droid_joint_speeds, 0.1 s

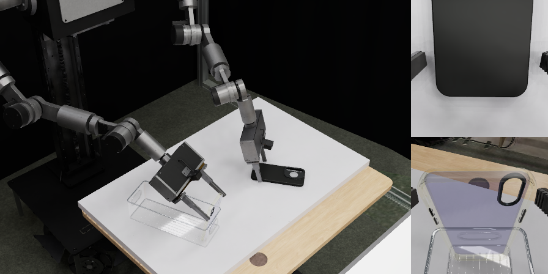R joints 142 -100 -119 -38 12 34 7, 739 -35 130, 75 31 -58, 37 -93 -1, 92. L joints -125 -111 105 -42 21 75 -64, 640 260 23, 20 16 -97, 59 -81 -1, 92. Torso joints 621. Base. Camera 1604 -826 1300, -59 52 -62, 66 75 0

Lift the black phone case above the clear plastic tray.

[0.00, 0.00, 0.00, 0.00, 0.00, 0.00, 0.00, 0.00, -0.01, 0.00, 0.01, 0.08, 0.00, -0.07, -0.03, 0.00, 0.000, 0.000, 0.000, 0.00]
